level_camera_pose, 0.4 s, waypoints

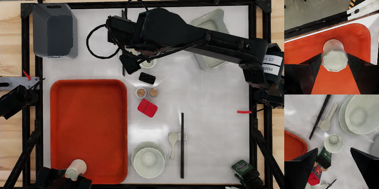R 5 581 129, -7 100 2, 86 5 51, 77. L -277 642 -296, -1 100 0, -97 -1 26, 55. Camera 697, -3 100 0, 100 3 0
R501645282493600502586505551077 L431660176499600500403499526055

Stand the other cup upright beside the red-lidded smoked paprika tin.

R498638264452588495574544550078 L433652179511599501404510525014
